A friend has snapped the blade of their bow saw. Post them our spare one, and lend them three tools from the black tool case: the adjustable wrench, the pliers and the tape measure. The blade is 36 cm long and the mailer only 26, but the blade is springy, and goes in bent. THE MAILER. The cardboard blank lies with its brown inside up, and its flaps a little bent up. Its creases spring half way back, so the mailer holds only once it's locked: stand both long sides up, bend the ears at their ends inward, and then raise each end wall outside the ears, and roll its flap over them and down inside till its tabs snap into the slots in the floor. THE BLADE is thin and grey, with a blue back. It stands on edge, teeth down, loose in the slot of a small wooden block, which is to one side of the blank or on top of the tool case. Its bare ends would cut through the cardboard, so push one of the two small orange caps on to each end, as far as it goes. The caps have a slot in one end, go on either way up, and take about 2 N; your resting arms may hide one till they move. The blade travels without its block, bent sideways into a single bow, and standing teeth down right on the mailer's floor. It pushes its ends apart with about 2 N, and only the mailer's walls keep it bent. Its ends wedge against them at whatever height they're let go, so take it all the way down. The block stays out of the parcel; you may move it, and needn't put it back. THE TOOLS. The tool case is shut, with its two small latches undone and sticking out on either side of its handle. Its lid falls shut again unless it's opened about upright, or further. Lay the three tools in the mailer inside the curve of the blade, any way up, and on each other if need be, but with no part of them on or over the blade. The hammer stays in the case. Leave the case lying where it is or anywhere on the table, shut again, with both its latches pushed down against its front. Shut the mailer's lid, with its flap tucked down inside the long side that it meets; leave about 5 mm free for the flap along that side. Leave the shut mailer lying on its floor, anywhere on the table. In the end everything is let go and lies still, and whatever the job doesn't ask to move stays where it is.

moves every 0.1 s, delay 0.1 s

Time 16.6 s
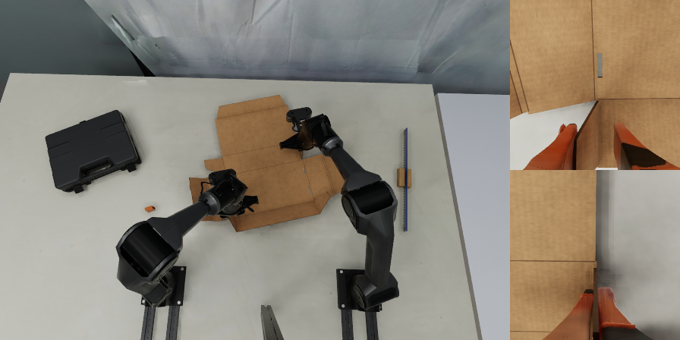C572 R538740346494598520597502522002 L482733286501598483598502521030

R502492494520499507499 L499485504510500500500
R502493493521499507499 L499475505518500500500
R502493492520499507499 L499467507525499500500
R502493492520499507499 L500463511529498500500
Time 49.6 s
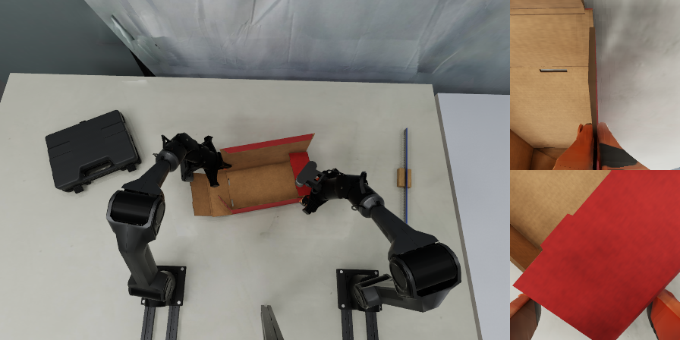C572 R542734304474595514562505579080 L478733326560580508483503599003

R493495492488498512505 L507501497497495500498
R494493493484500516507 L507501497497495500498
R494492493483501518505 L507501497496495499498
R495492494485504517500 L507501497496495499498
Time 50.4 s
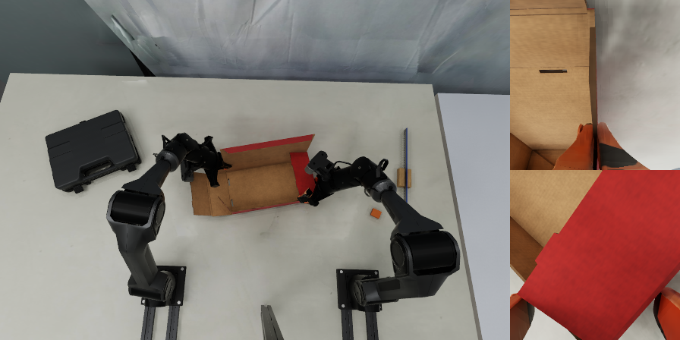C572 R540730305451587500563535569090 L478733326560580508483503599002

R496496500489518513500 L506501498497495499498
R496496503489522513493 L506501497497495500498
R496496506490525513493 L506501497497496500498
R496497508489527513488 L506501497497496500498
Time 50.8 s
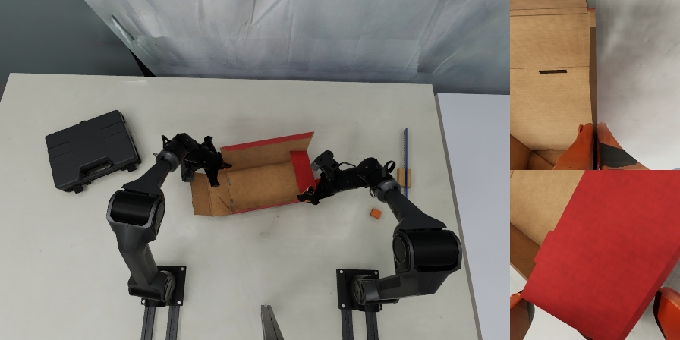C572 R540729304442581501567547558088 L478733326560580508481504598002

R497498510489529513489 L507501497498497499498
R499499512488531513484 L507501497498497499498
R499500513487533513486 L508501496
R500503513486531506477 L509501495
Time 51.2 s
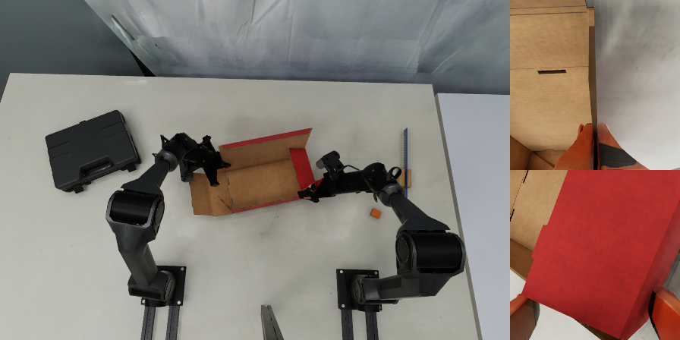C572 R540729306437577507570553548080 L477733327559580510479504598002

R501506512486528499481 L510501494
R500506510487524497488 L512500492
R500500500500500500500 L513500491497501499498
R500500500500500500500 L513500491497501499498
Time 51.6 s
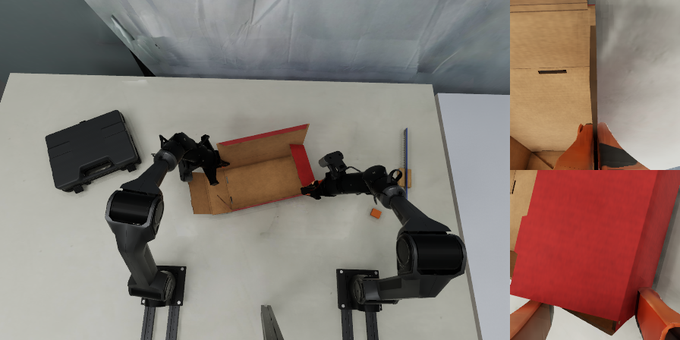C572 R541730307440580511577552538060 L476733328559580512477503597002

R500499501502498502500 L513500490497501499498
L513500490497501499498
L513500490497501499498
R498498498499492500500 L513500490497501499498
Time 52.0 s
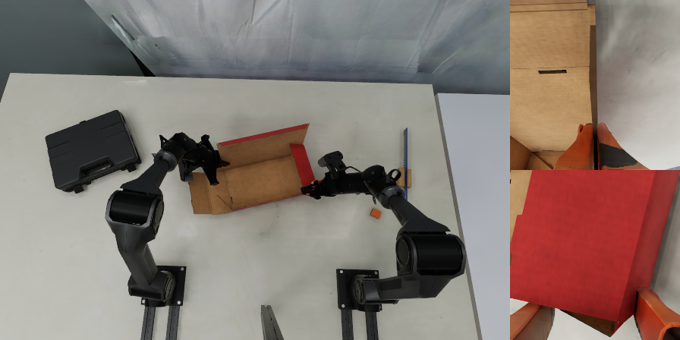C572 R542730307441580512576551541059 L476733328559580512477503597002

R497498496499484498500 L513500490497501499498
R497499494499479496500 L513500490497501499498
R495498490498476495500 L511500491497502499498
R493498488498474495504 L508500492497502499498
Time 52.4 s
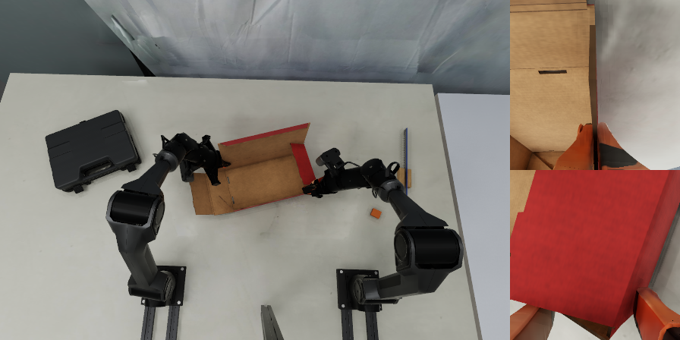C572 R543731308445583503571546554059 L477733328558580512477503597003

R492498486497473496500 L508500492497502499498
R492499486499478495505 L507500492497502499498
R491500486502484495500 L507500493497501499498
R491500486505488494500 L507500493497501498498
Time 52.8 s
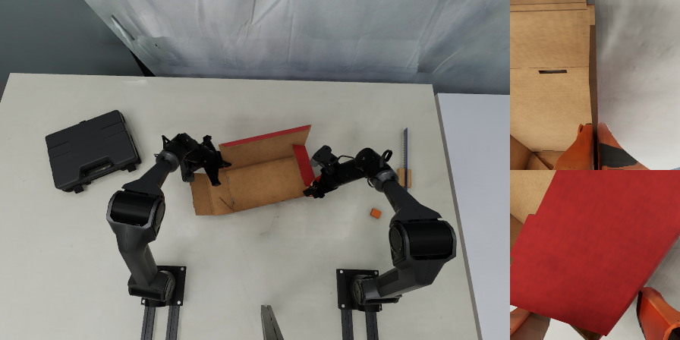C572 R543731307452588493562539568065 L477733327558581511478502598002

R491500488507490494500 L506500494497500498498
R491500489508491494500 L506500494497500498498
R491499491508491494500 L506500494496498498498
R491499491508491494500 L506500495496498498498
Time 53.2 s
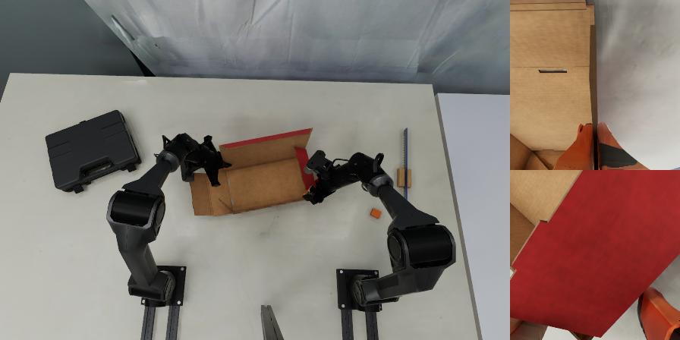C572 R543732305461592497560528575065 L478733327558580510481501598002

R491499491509491494500 L506500495496498498498
R491499492509494494500 L506500495496497498498
R491499494510498494500 L505500495495497498498
R492499495510500494500 L505500496495497498498
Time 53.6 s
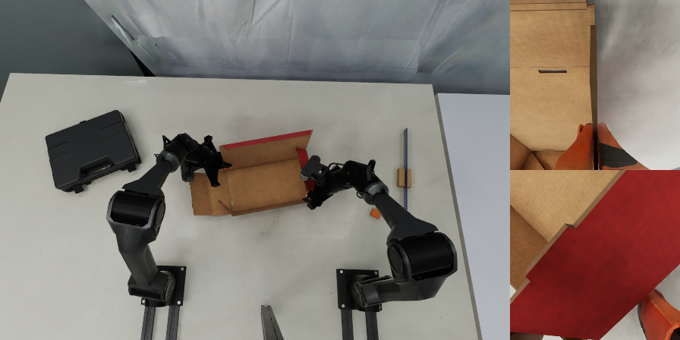C572 R543733304470595505559515579066 L478733327559580510482501598002

R492499496511501494500 L506500496495496498498
R493498499509505495500 L505500496495496498498
R493497502507509497500 L505500496495496498498
R494496504506512499500 L505500497495496498498
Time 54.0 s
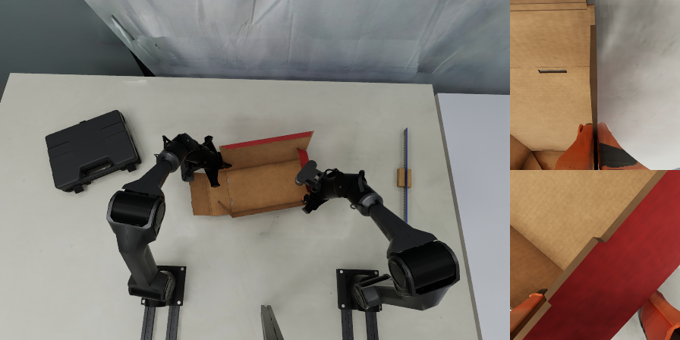C572 R542734304477596515566504575066 L478733326559580510483501598002

R495495505506514499500 L505500497495495498498
R497493507508516497500 L505500497495495498498
R498492509510518494500 L505500497495495498498
R498492508509512496500 L504500498496495498498
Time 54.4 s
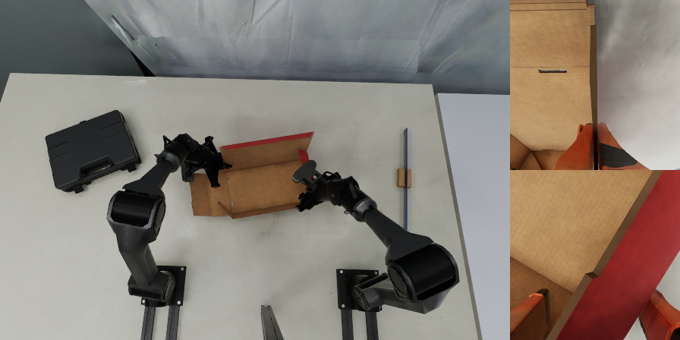C572 R541734304483596522578499563066 L478733326559580509483502599002

R499493507507506498500 L503500500496495499498
R500495504504501500500 L502500501497496499498
R499496503503499500500 L501500501498496499498
R499496502503498500500 L501500501498496499498
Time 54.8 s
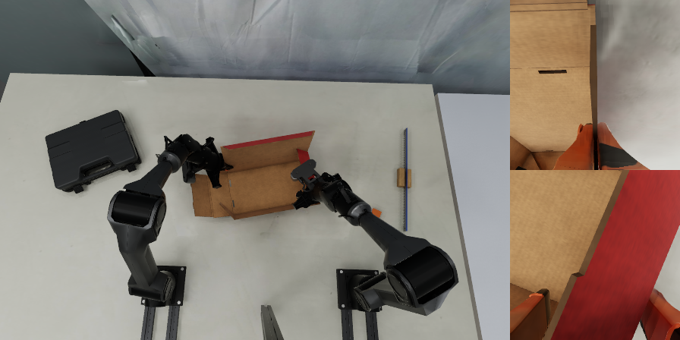C572 R542733306489596527583493556066 L479733325559580508482504598002

R499496502503498500500 L501500501498496499498
R499496502503498500500 L501500501498496499498
R499496502503498500500 L500500501498496499498
R499496502503498500500 L500500501498496499498
R499496502503498500500 L501500501498496499498
R499496502503498500500 L501500501498496499498
R499497503 L500500502498496499498
R498497503 L500500502498496499498
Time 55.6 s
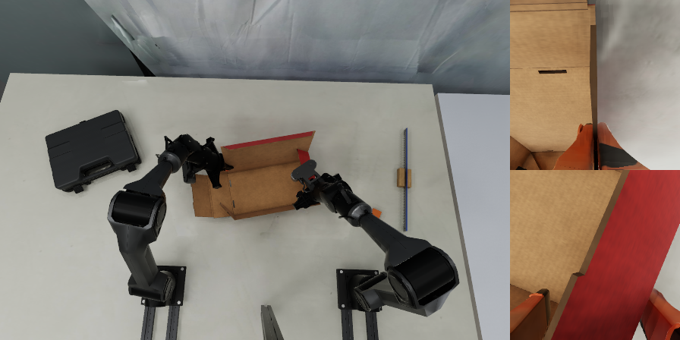C572 R542733306489595528583493556066 L479733325559580507482504598002

R498498503 L500500502499496499498
R498498502 L500500502499496499498
R498496501497497507500 L500500502499496499498
R499494499492494513500 L500500502499496500498
R498493497488491518500 L499500503499496500498
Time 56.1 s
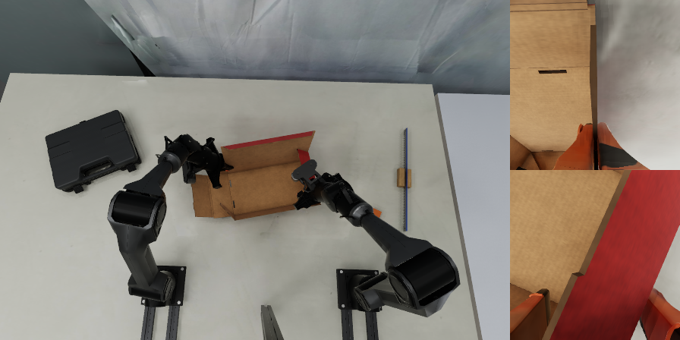C572 R542732306484595526581498558066 L479733325559580507482504598002

R498492494486490519500 L499500503499496499498
R499495490486485515509 L498500504499496499498
R499497486488480510508 L498500505499496500498
R500499483488478507509 L497500505499495500498
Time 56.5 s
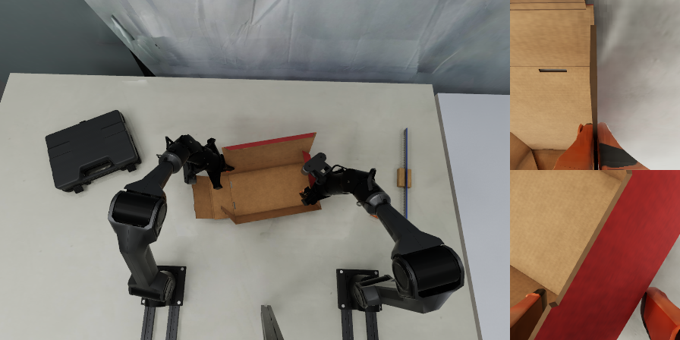C572 R542729306465593513572518567073 L480733324560580506483505598002

R501500480488477506506 L496500506499495500498
R502501479489478503506 L496500506499495500498
R502502478491479501500 L496500506500495500498
R503503477492480499505 L496500507500495500498
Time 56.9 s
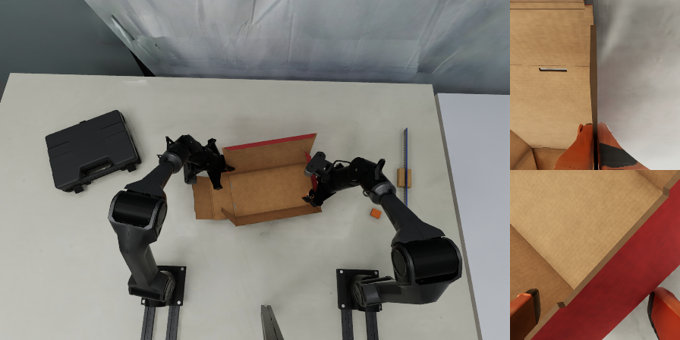C572 R544728304462593500556523580082 L480733324560580505484505599002

R504503477492482498500 L496500507500494500498
R502503479492486499500 L496500508500494500498
R502505479494487498507 L495500508500494500498
R501506478496487497507 L495500509500493500498
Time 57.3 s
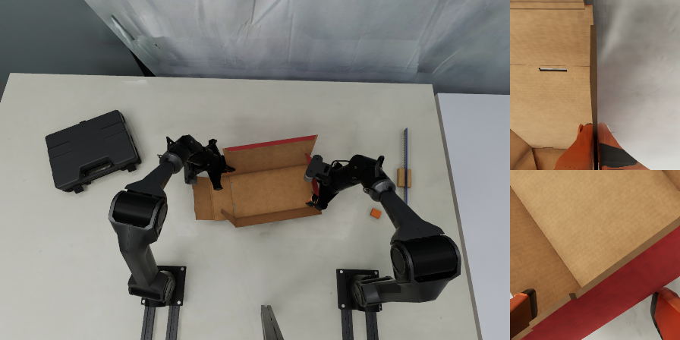C572 R545728302466594495544521587088 L481733323560580505485505599002

R502506477497486495500 L495500509500493500498
R503506477497488495500 L495500509500493500498
R502505480496492497500 L494500510500493500498
R500505482494495499500 L494500510500492500498
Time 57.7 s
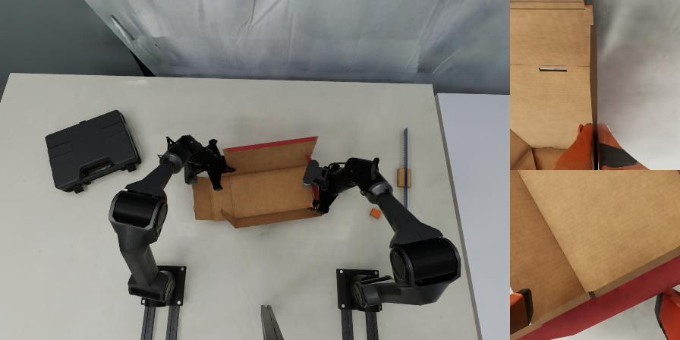C572 R546729300471596495537516592092 L481733323560580504486505599002

R500504483493496500500 L494500510500493500498
R500504483493497501500 L494500510500493500498
R499504483493497501500 L494500510500493500498
R500504483493497501500 L494500510500493500498
R500504483493497501500 L494500510500493500498
R499504483493497501500 L494500510500493500498
R499504483493497501500 L495500509500493500498
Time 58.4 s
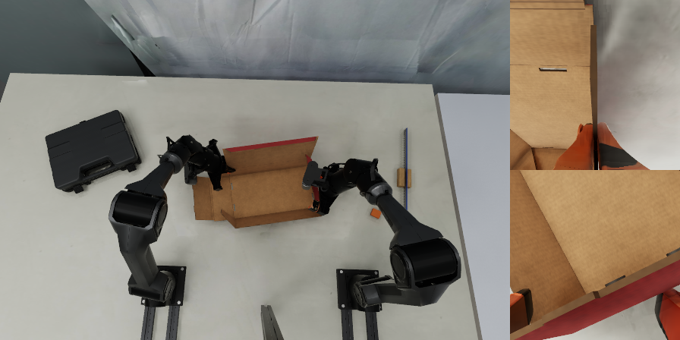C572 R546729300472596495535515592092 L481733323560580504486505599002

R499504483493497501500 L495500508500494501498
R499504483493497501500 L495500508500494501498
R499504482492497501500 L495500509500494500498
R499504482492497501500 L495500509500494500498
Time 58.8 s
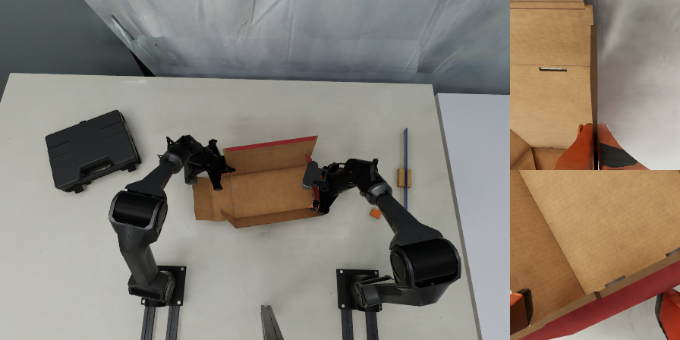C572 R546729301472596496535514593092 L481733323560580504485506599002

R499504482492498501500 L495500509500494501498
R499503482492498501500 L495500508500494501498
R499504482492497501500 L495500509500494500498
R499504482492497501500 L495500509500494500498
R499504482492497501500 L495500508501494501498
R506502483491504503500 L495500509501494501498
R513501484491511506500 L495500509500494501498
R516501483492516507500 L495500509500494501498
R517501484494518506500 L495500509501495500498
R516501486497517504500 L495500508502497500498
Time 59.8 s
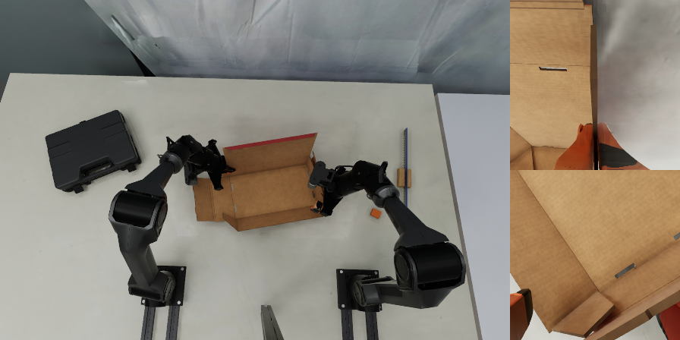C572 R549729299467594496544519588092 L481733323560580504483508598002

R516501490498518504500 L495500508503497501498
R515502488499519501500 L495500508503497501498
R514502484500520499500 L495500508503498501498
R514503482501521497505 L495500508503498501498
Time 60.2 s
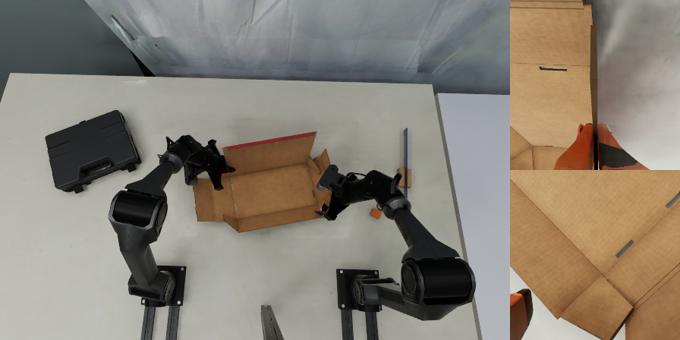C572 R554729295465594505560518577092 L481733323560580504482508598002

R514504482500520497505 L495500508503498501498
R511504486499515497500 L495500508503498501498
R508504487499513496500 L495500508503498501498
R507504487499512495500 L495500508503498501498
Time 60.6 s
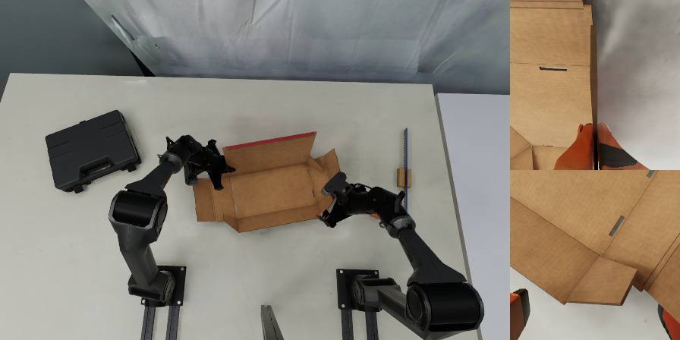C572 R557729292471595514574513566096 L481733323560580504482508598002

R506504486499512495500 L497500506503498501498
R506505486499512495500 L498500505
R506505487499512495500 L498500505
R507505487500513495500 L497500505
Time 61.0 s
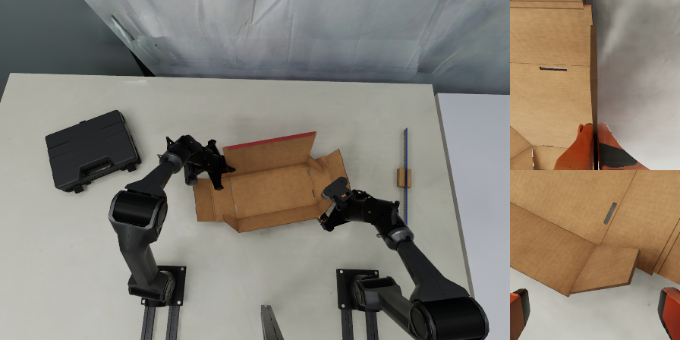C572 R557730288478596519582508557096 L481733323560580504482508598002

R506504490499510496500 L498500505
R506504493498507497500 L498500505
R505503495498504498500 L498500505
R504503495498502499500 L498500505
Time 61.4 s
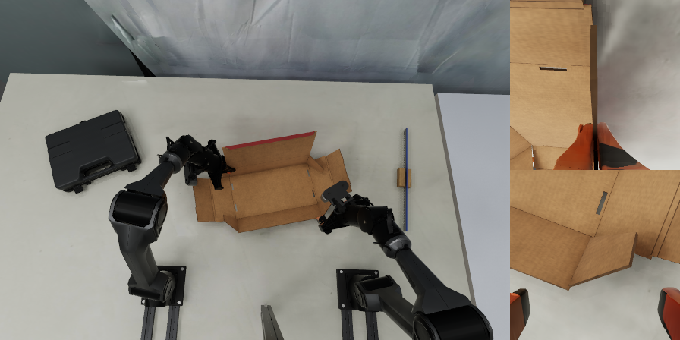C572 R558730287483596521586504551096 L481733323560580504482508598002

R504503495 L498500505
R504504495 L498500505
R504504495498502500500 L498500504
R504503495498502500500 L498500504
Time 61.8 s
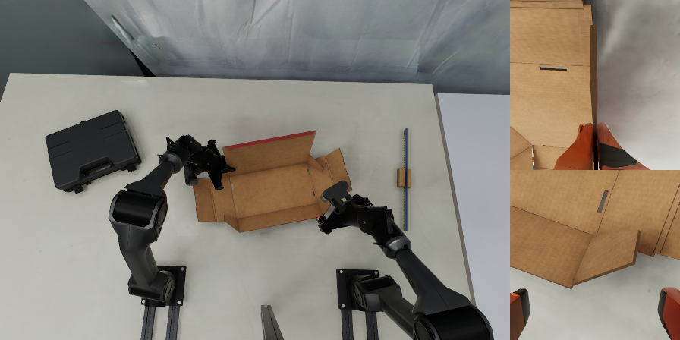C572 R558730287483596522586504551096 L481733323561579505481509598002

R504503495 L498500504
R503503495 L498500503
R503503495497501499500 L498500503
R503503495 L498500503
R504503495497501499500 L498500503
R504503495497502500500 L498500503
R504503495497502500500 L498500503
R503503495497501500500 L498500503
R518503499497498499460 L498500503
R532503502497496498460 L498500503
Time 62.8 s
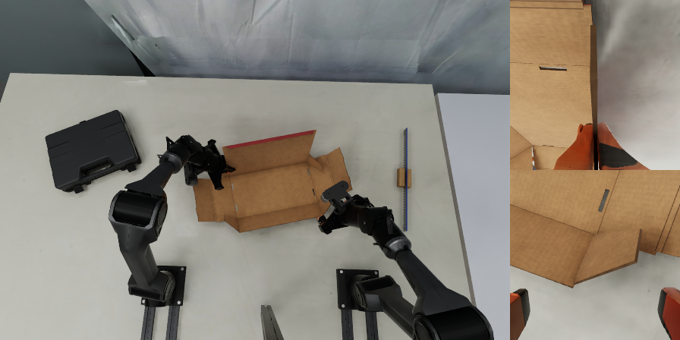C572 R559730288483596522586503551082 L481733323561579505481509598002

R534503502496495498460 L498500504
R535503502495493499460 L498500503
R538504503495493499460 L498500503
R534504502495493500468 L498500503
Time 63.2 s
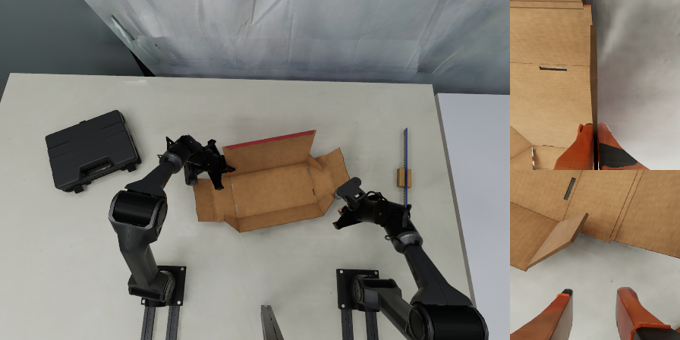C572 R572730291484596521582501557016 L481733323561579505481509598002

R532505507495493500485 L498500503
R531506513495493500500 L498500503
R525506511495494501500 L498500503
R512509518495494501500 L498500503
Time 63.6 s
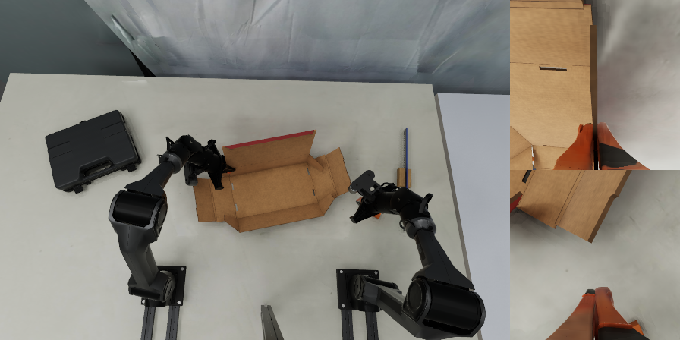C572 R582730297485597520577499564000 L481733323561579505481509598002

R501512525495493501500 L498500503
R497512524495494501500 L498500503
R494512526495494501500 L498500503
R492513528495493500500 L498500503
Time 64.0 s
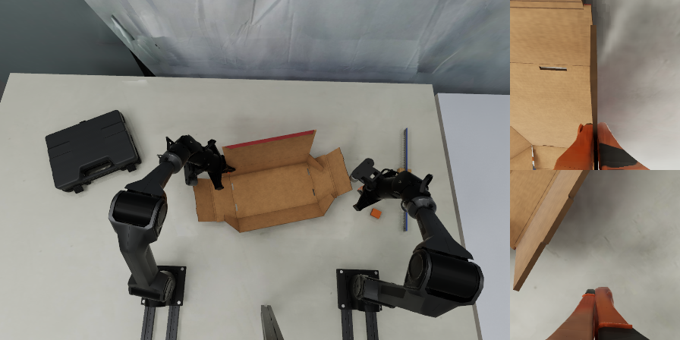C572 R582733307483597517572500569000 L481733323561579505481509598002

R492512524495494500500 L498500503
R489510509495497500500 L498500503
R486507496495499501500 L498500503
R484506490495501501500 L498500503
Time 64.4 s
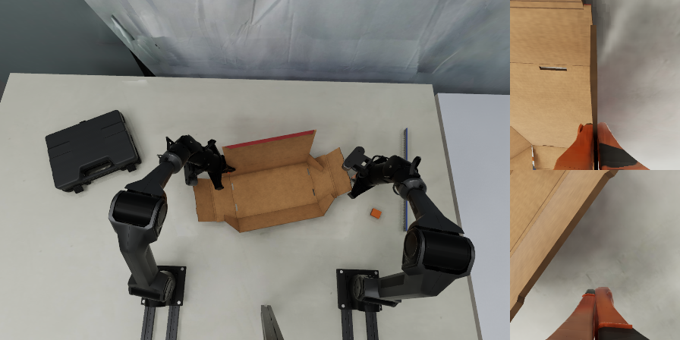C572 R578735315483597515567500574000 L481733323561579505481509598002

R483506489496502501500 L498500503
R479506486496502501500 L498500503
R475504485496502500500 L498500503
R475502486496502500500 L498500503
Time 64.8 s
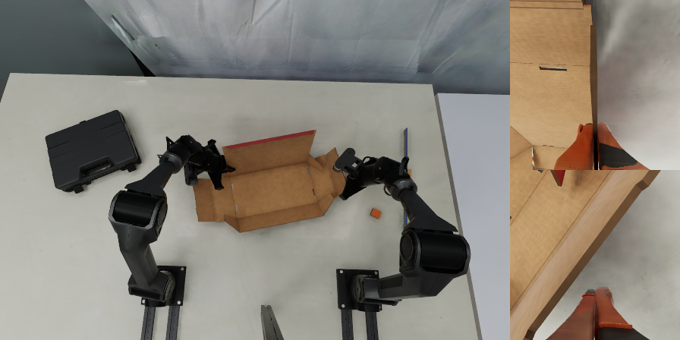C572 R570736313483597514567501574000 L481733323561579505481509598002

R478501487497502500500 L498500503
R482500488497502500500 L498500503
R485499489497502500500 L498500503
R488499489496502500500 L498500503
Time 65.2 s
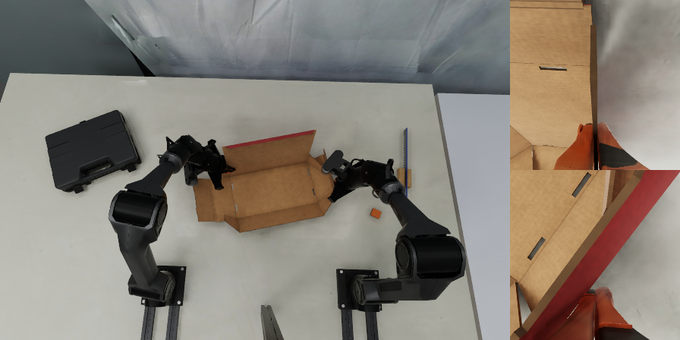C572 R564735312483598514567501574000 L481733323561579505481509598002

R488500489496502500500 L498500503
R507497492496501500500 L498500503
R524493495495501501500 L498500503
R523494496496501501500 L498500503
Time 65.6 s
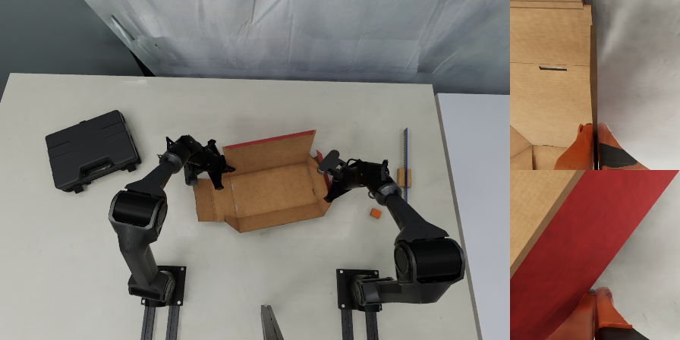C572 R563733312484598515567500574000 L481733323561579505481509598002

R521490483498506501500 L498500503
R518487470499511502500 L498500503
R516489467498512502500 L498500503
R513491462498514503540 L498500503
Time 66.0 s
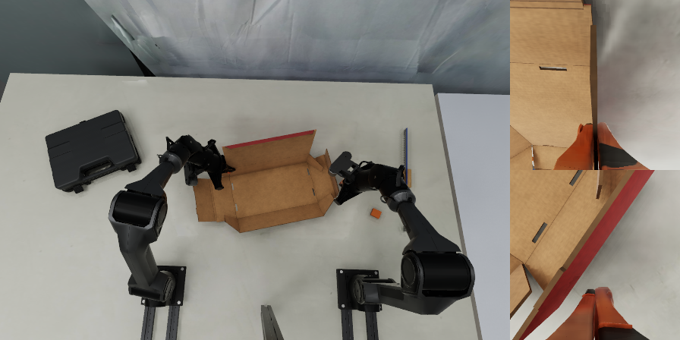C572 R569728307484597518572499570000 L481733323561579505481509598002

R511492457498516503540 L498500503
R509494461498514503540 L498500503
R500499461498515503540 L498500503
R494504461498514502540 L498500503
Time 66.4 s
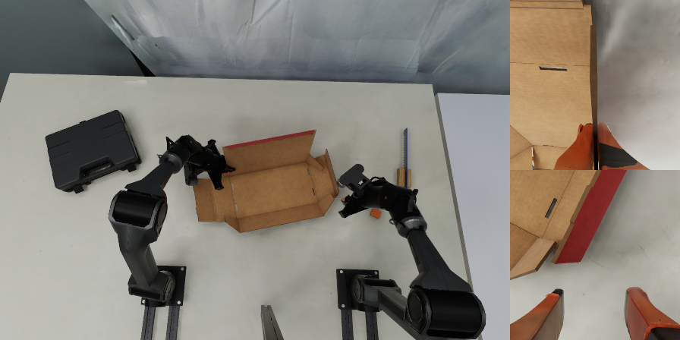C572 R571725296485596523581499559062 L481733323561579505481509598002

R492506463498514502529 L498500503
R496505475498510501512 L498500503
R495506482499509501500 L498500503
R493507485499508501500 L498500503
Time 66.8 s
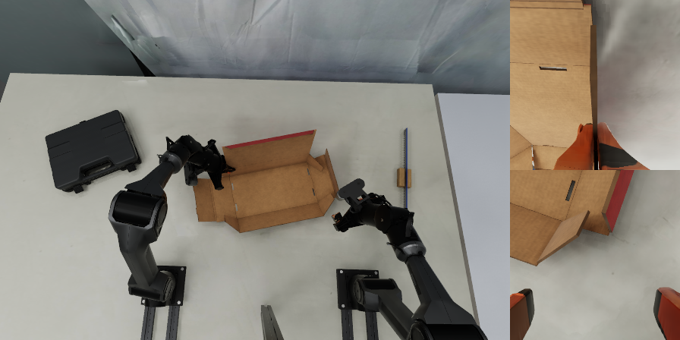C572 R568725287486596525587500550090 L481733323561579505481509598002

R493508485499508500500 L498500503
R495507486499507500500 L498500503
R497506488499507500500 L498500503
R497506490498506500500 L498500503
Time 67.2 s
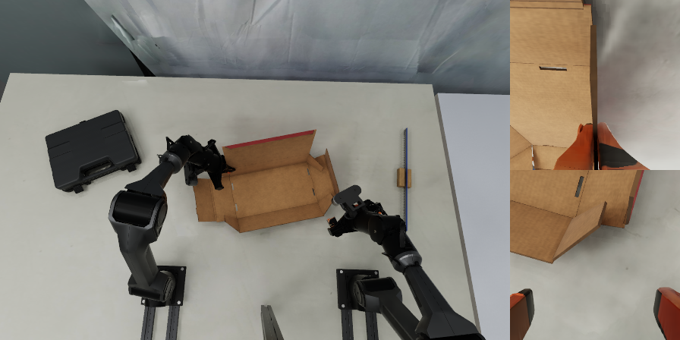C572 R565727284487595527590500545090 L481733323561579505481509598002

R498506490498506500500 L498500503
R498506490498505500500 L498500503
R499506490499505500500 L498500503
R501505492498504499500 L498500503
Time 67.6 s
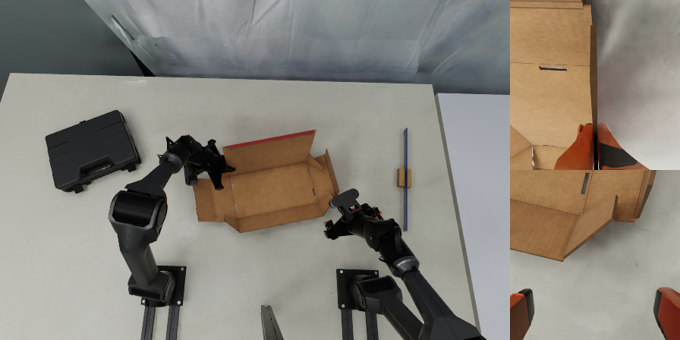C572 R563727282487595528591500542090 L481733323561579505481509598002

R503504494498504499500 L498500503
R504504496498503499500 L498500503
R504504496 L498500503
R504504496 L498500503
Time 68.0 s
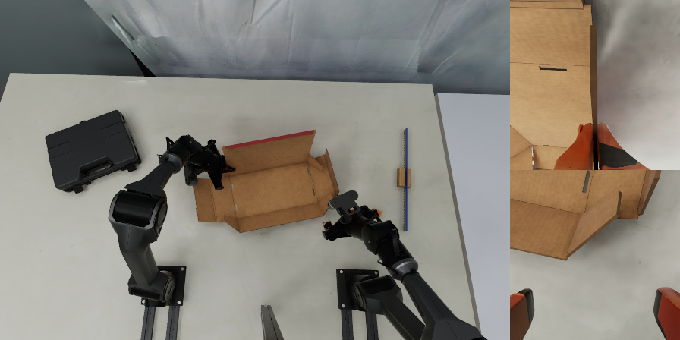C572 R562728282488595529592500540090 L481733323561579505481509598002

R504504495 L498500503
R504504495 L498500503
R504504495 L498500503
R504504496 L498500503
R504504496 L498500503
